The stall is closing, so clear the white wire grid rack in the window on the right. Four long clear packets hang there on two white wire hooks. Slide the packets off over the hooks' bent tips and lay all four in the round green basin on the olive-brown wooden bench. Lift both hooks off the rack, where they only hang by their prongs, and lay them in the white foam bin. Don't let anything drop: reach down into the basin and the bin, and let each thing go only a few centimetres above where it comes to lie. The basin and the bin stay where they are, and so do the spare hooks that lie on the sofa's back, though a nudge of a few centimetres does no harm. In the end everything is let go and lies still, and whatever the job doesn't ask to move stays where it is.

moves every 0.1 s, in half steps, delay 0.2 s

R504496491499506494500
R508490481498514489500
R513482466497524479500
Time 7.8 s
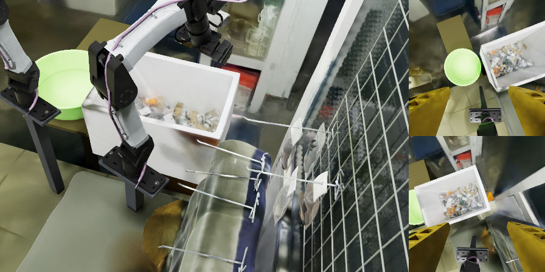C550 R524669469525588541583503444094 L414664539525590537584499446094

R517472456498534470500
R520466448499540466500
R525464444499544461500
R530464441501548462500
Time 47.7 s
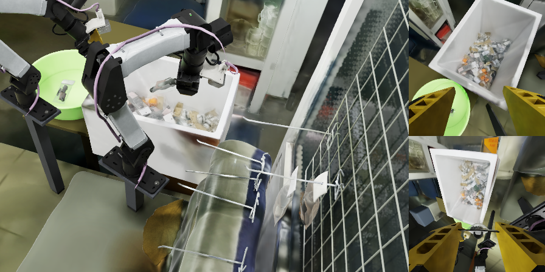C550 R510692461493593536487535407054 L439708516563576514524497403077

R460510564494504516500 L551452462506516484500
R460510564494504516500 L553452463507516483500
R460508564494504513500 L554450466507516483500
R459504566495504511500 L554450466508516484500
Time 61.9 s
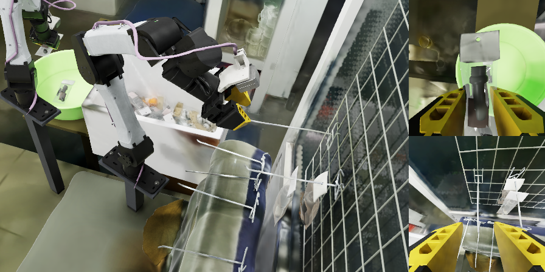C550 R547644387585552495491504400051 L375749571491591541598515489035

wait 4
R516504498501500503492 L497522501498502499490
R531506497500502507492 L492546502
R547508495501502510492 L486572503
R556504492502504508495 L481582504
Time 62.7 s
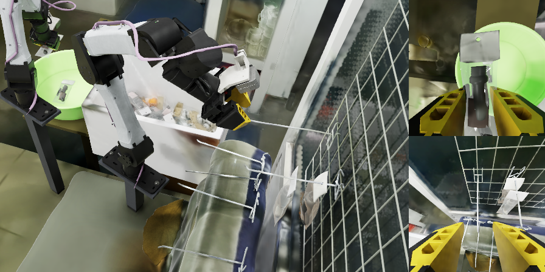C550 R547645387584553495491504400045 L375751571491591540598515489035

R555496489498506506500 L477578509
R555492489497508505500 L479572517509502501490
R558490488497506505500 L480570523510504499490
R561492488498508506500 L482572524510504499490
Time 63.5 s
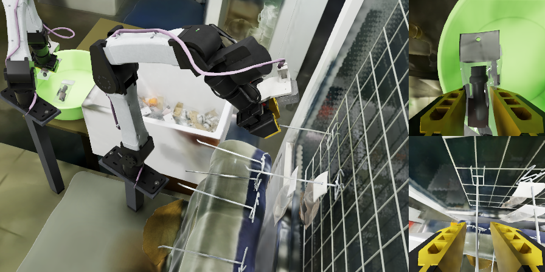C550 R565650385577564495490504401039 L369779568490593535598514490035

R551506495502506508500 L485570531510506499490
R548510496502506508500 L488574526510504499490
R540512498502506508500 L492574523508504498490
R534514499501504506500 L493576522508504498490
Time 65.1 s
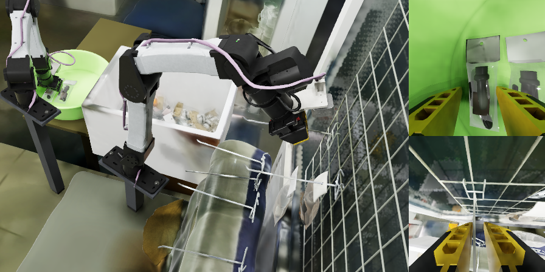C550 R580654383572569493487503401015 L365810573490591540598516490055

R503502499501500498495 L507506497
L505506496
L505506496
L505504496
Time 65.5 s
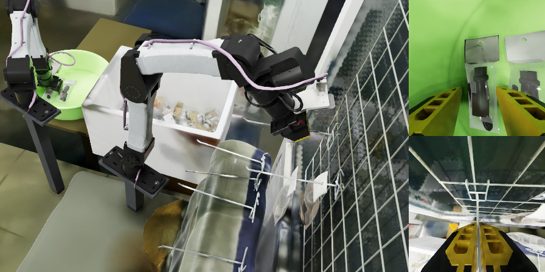C550 R581655383572569493487503401002 L365810573490591540598515489055

L502504497
R499492497 L501504496
R498482499 L501502496
R498474499 L501502496
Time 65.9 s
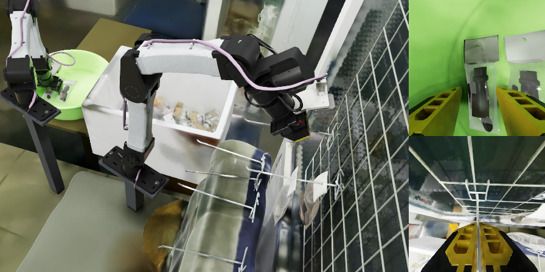C550 R581655383573568493487504401002 L365810573491591541598515488055

R496468499 L501502496
R494466501 L501502496
R493462500 L501502496
R489464502 L501502496
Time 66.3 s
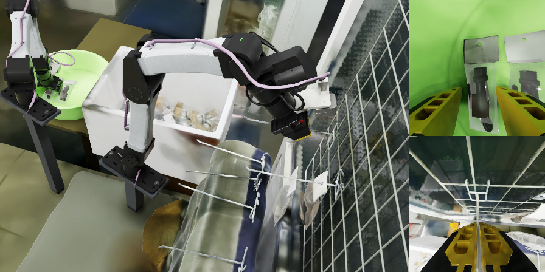C550 R581654383571570494487504401002 L365810573491591541598514488055

R487466501 L501502496
R486472503 L501502496
R488480504 L501502496
R487490506 L501502496
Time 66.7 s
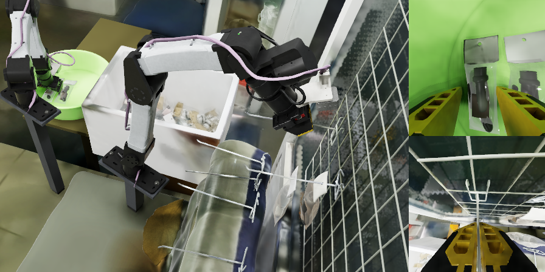C550 R581650383573568493487504401002 L365810573491591541598514488055

R487494506 L501502496
R488494504 L501502496
R488494504 L501502496
R488494504 L501502496
R489494505 L501502496
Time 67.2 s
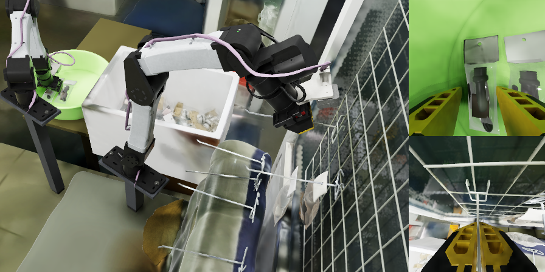C550 R581649383573568493487504401002 L365810573491591541598514488055

R493496503 L501502496
R496498502
hold
hold
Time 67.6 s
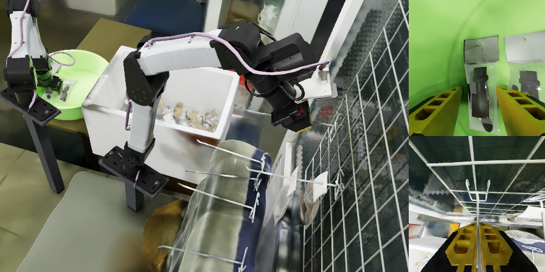C550 R580648384573568493487504401002 L365810573491591541598514488055

hold
R479498506 L499484497
R460498510 L499468497
R442500519499500502499 L500446500
R431492524 L498424506
R435500541503500502499 L495400523506500502500
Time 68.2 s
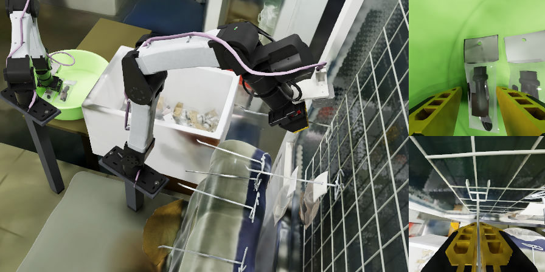C550 R577650384571570494487504401002 L365810571492591539598514489055

R444516556506500506499 L489376550517500504500
R457534568510502514499 L489362564522500503525
R467544574512504518499 L495360559522500503525
R476534547508508513499 L497396548519500503513
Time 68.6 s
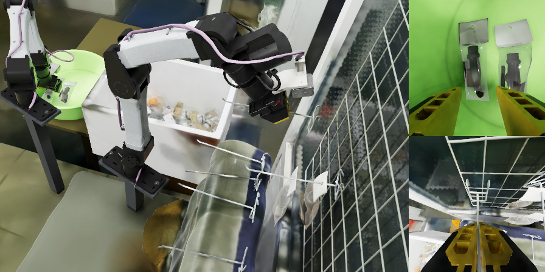C550 R568649391571570495488504401002 L367802565493595532599511487061

R474534543508510513499 L506402535517500499500
R471534548508512513499 L510398528516498498500
R473524540508510510499 L506408530516498498500
R472526546508510510499 L510396540521498497500
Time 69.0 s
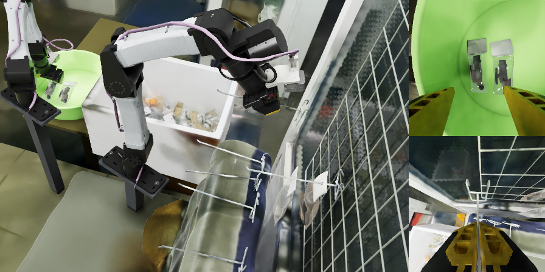C550 R565655401566575499490508401002 L368790565494594534598512487079

R469530547507512512499 L513392538522498495500
R472528534505512511499 L513410528519498496500
R470530542505510511499 L518400531521500494500
R467534543505514511499 L522396529521498494500
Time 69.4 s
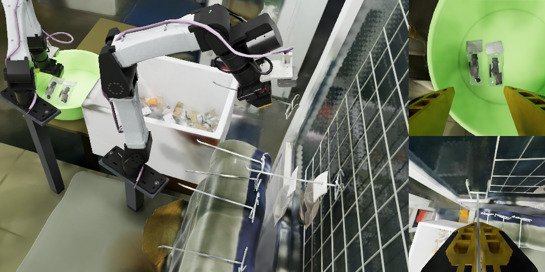C550 R562659411562579502490511401002 L371780564495594534599510487079

R470530531503514509499 L517410525518498495500
R469530539503512509499 L520402528521498494500
R469532539501514510499 L523398523519498493500
R472530527500514507499 L519412518516498494500
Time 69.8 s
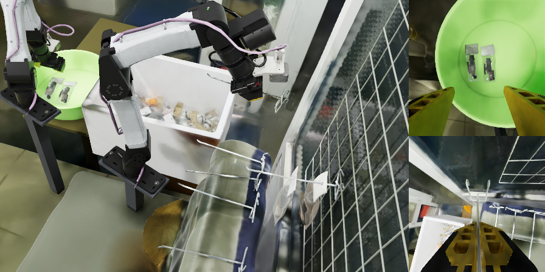C550 R559664420557582504489513401002 L374770563497593536599508487079

R468532534499512509499 L523402520519498493500
R465534534499514509499 L523400515520498492500
R472526524498514506499 L518416512516498494500
R467532531497512508499 L522408514519498493500
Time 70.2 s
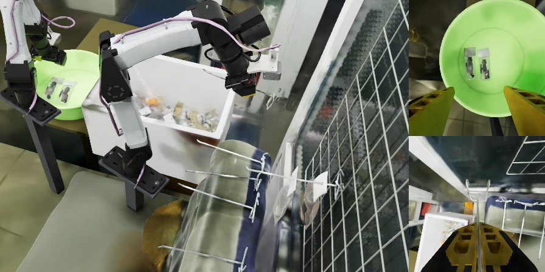C550 R555668427553585504487513402002 L377761561499593538599506488079

R466536533497516508499 L524406514517498492500
R459544545494516508499 L528398509517498492500
R454546551494514508499 L529394510518498491500
R456546545491516506499 L524406507517498492500
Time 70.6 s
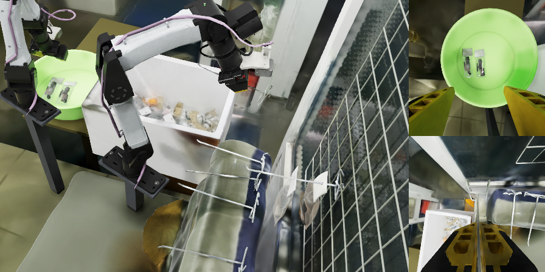C550 R551673436549587504486512402002 L381751559501592539599504488079

R458546542491518503499 L521418504514498493500
R459548540489518502499 L513438509513498494500
R461550541487518501499 L507452514513498494500
R464552541486518500499 L503460521515498496500
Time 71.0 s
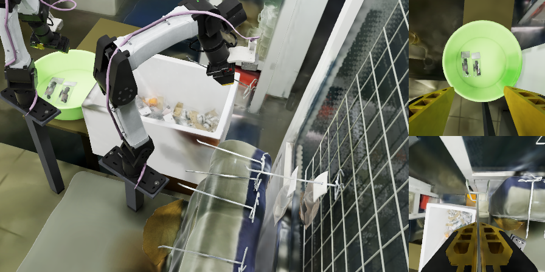C550 R543679448546589503487510401002 L384741557503591541599502488079

R464552541486516500499 L502458526517498497500
R463550538486516496499 L502456530518500498500
R463548538486516493499 L502456533520500499500
R461546537485514490499 L501460532520500499500
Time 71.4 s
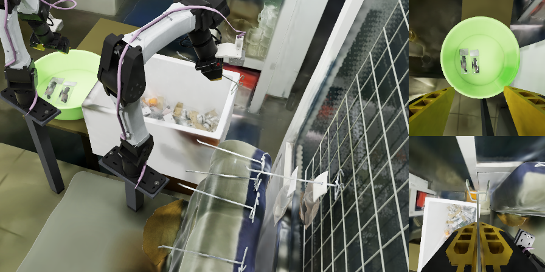C550 R536686459544590500486507401002 L385741556504592538599500488080

R465546539486514488499 L501470527516500498500
R464546536486512486499 L500482522510500499500
R466544537488512482499 L500490514
R466542537490510479499 L498494511
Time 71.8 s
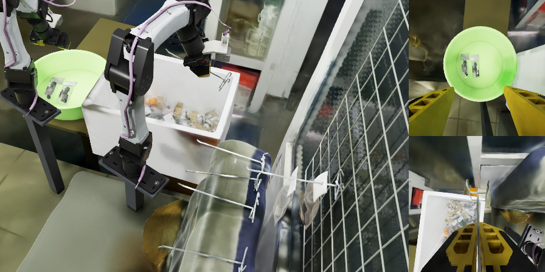C550 R528693469545589496486502401002 L385737558505590544599500488080

R467542538491508477499 L498498506
R467542538490506475499
R467540538490506475499
R467540538493504471499
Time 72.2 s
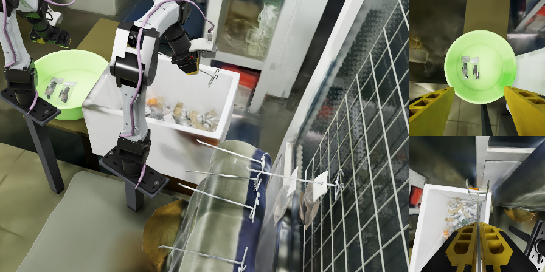C550 R520700479550586494487501401002 L385736559505589546599501488080

R467538538495502471499
R469534539498500470499
R469536539499500468499
R472542539500500471499
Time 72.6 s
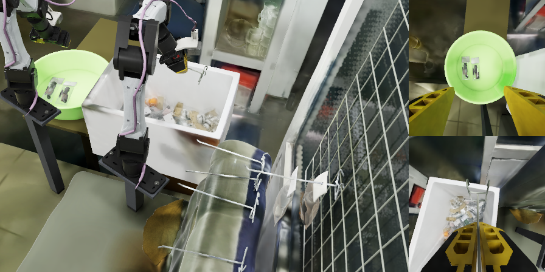C550 R512707489557582494490500400002 L385735559505588546599501488080

R473546537500500471499
R478550536500502474499
R481552533501502477499
R483556532503502481499
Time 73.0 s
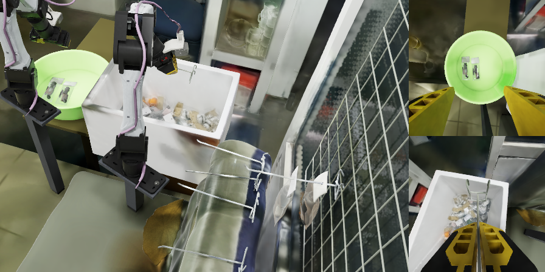C550 R505716496563577496493500400002 L385735559505588546599501488080

R486556529502502482499
R495536518503502485499
R496534514500502486499
R498528511502502487499
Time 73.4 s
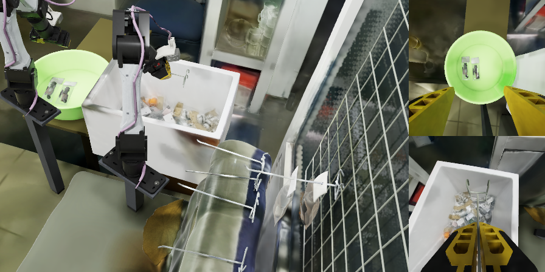C550 R500726502566575497494501400002 L385735559505588546599501488080

R496532509499502487499
R499528504497502486499
R502522501497502486499
R503514499497502486499
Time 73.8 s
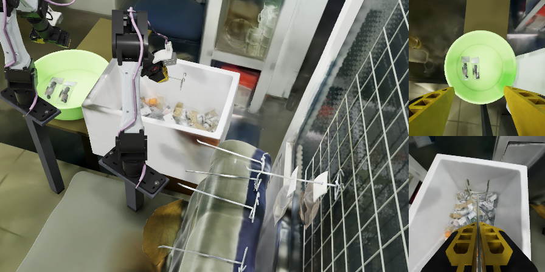C550 R498733505566575497493503400002 L385736559505589546599501488080

R503512499496500488499
R504510498496500488499
R505512496494500487499
R503512495494500487499
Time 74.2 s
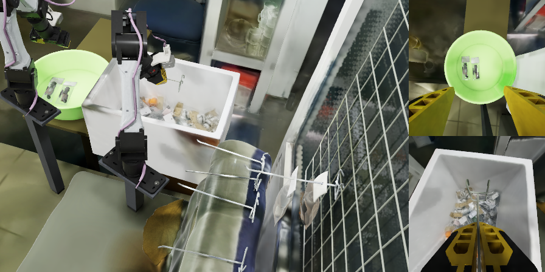C550 R497736507566575498492504400002 L385736559505589546599501488080

R503512495494500487499
R504506493494500487499
R508500491494500487499
R509496489494500487499
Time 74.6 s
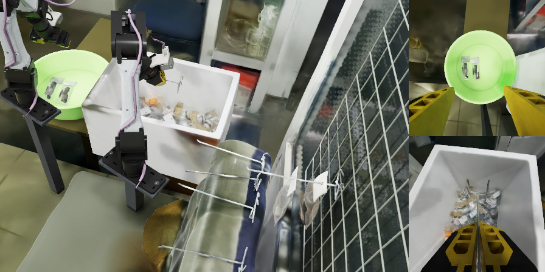C550 R496739508567575498492504400002 L385736559505589546599501488080

R511496488494500487499
R511496488494500487499
R511496488494500487499
R509496487493500488499
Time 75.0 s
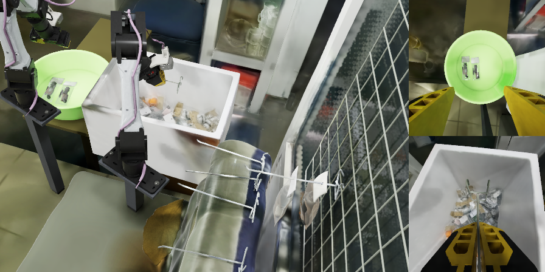C550 R496739508567574498492504400002 L385736559505589546599501488080

R507496486493500493499
R506496487493500496499
R504498491
R502500494
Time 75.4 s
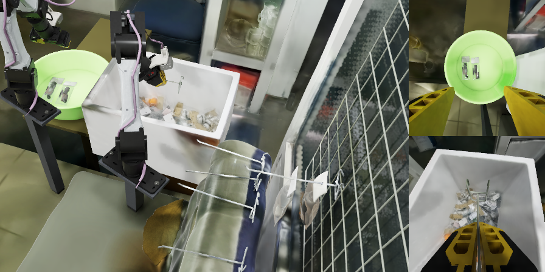C550 R497739508570571497492503400002 L385736559505589546599501488080

hold
hold
hold
hold
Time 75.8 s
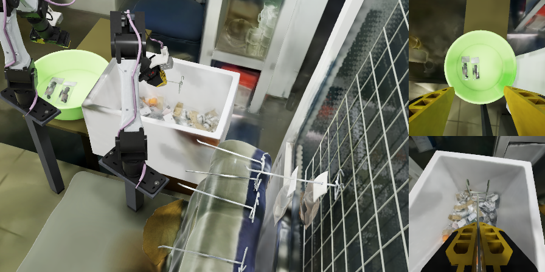C550 R497738507571571496492502400002 L385736559505589546599501488080

R500526500
R498548499
R500574500
R499590502
R498592506
R498590511508500503499
R498588513511500502499
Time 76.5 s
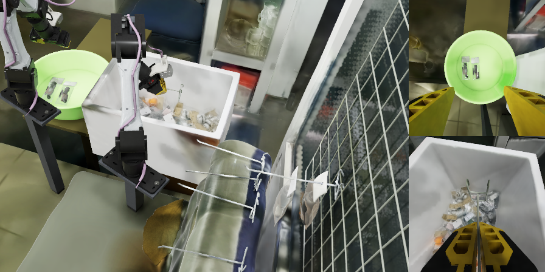C550 R498749505571570493492498400002 L385736559505589546599501488080

R497588515511500502499
R498590513509500501499
R497590512508500503499
R497588512508500503499
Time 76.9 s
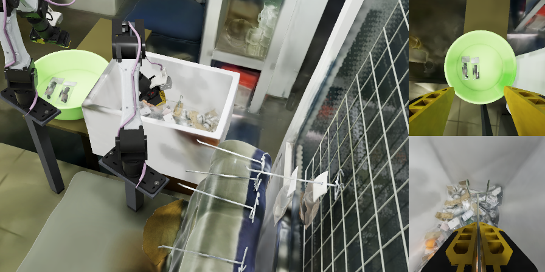C550 R498763505571570493492498400002 L385736559505589546599501488080

R497586515511500502499
R497586519511500502499
R496586524512500503499
R495584526512500503499
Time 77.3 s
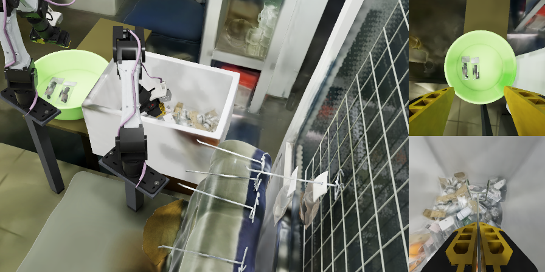C550 R498777503571570492492497400002 L385736559505589546599501488080

R497578522511500502499
R496554521511500502499
R497548519509500501499
R497542519509500501499
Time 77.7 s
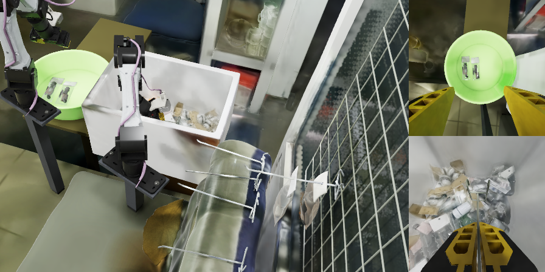C550 R498790503571570493492498400002 L385736559505589546599501488080

R497540519508500503499
R498538511506500502499
R498532511506500502499
R497528512506500502499
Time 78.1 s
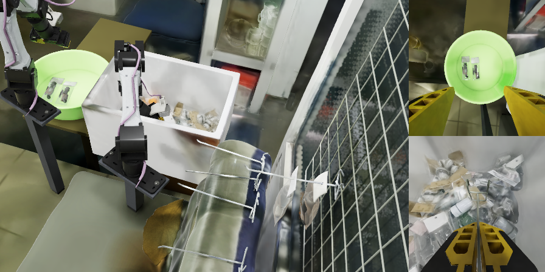C550 R498797504571570494492499400002 L385736559505589546599501488080

R498526513506500502499
R497520512506500502499
R498520511506500502499
R498520511
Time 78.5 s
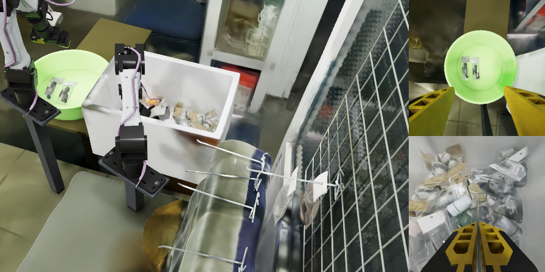C550 R498801504571570494492499400002 L385736559505589546599501488080

R498522511
R496520509505500503540
R496518509505500503540
R496514507504500505539
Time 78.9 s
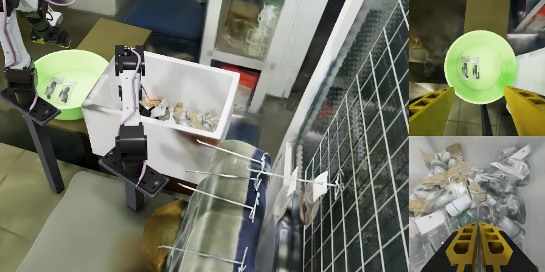C550 R498802505572569495493500400009 L385736559505589546599501488080

R494512508504500505514
R494510508504500505507
R494510508504500505500
R496508507
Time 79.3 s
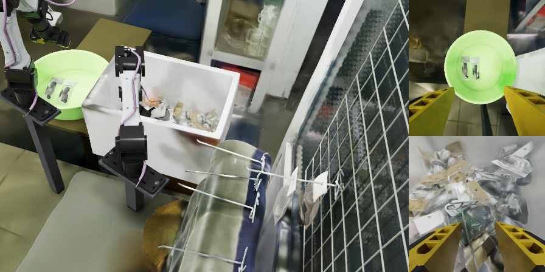C550 R498803505572569495493500400054 L385736559505589546599501488080

R496508502
R497506501
R498504499
hold
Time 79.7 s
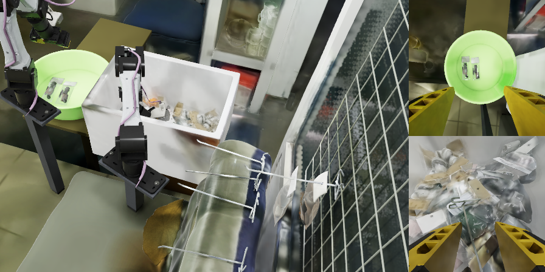C550 R498804506571570496493502400054 L385736559505589546599501488080

hold
hold
hold
R498474503
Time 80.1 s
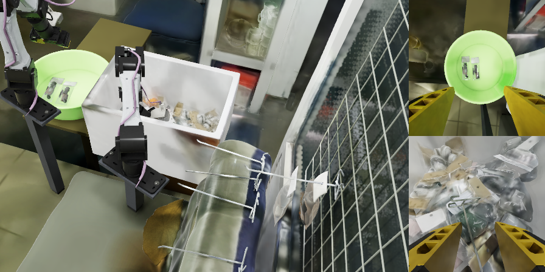C550 R497804506570571496492502400054 L385736559505589546599501488080

R497450508
R496406509
R497364515
R500330519
R504320515506500499500
R509326497
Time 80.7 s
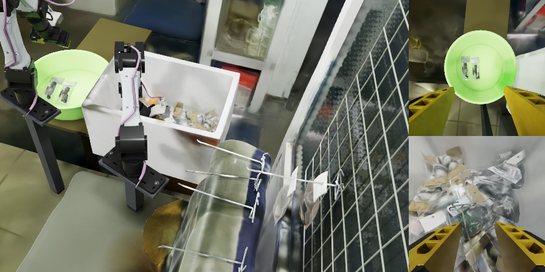C550 R497795505570571495492500400054 L385736559505589546599501488080

R513336480
R514340471
R517338471
R519334472
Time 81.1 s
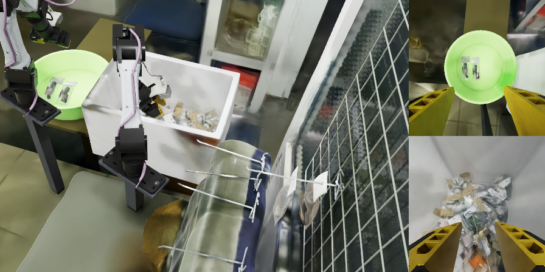C550 R497770507570572498493504400054 L385736559505589546599501488080

R523334469
R529338457496502499500
R533340447493504503500
R540356428493508510526
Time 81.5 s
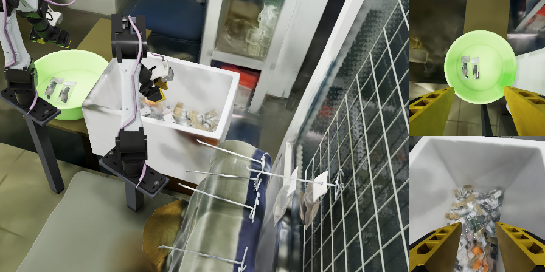C550 R498747505569572499493505400054 L385736559505589546599501488080

R545374414492512516526
R545404410490514522514
R542428408491514525500
R536448406491512528500
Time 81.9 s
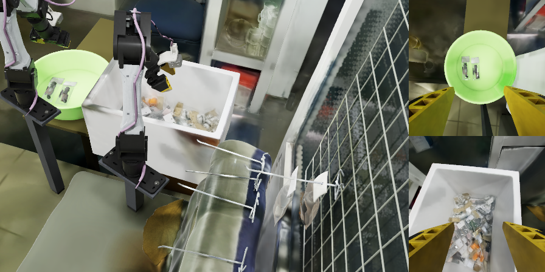C550 R504727498566575496488505401079 L385736559505589546599501488080

R532456408494512527500
R530454412498510525500
R529452416501510524500
R527454415503508524500
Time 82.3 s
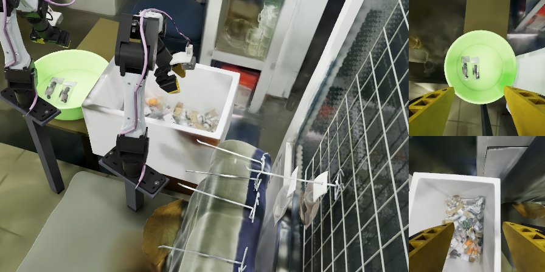C550 R511719485555583488479500402079 L385736559505589546599501488080

R527454415505506522500
R525456416508504520500
R522456416509504518500
R521458418512502515500
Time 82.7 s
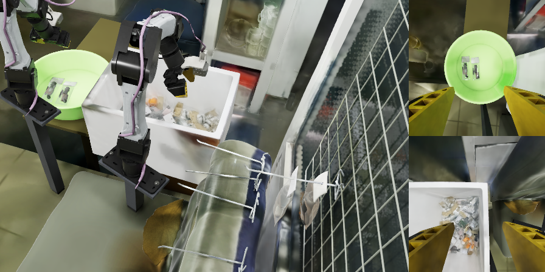C550 R517713473545588487472499404079 L385736559505589546599501488080

R520458420513500513500
R519460421514498512500
R519460421513498509500
R518460423514496507500
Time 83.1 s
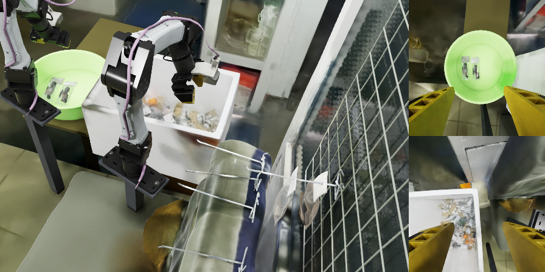C550 R522707461538592490467503405079 L385736559505589546599501488080

R516460425514496504500
R515460426513494502500
R514460428514492500500
R513460430515490496500
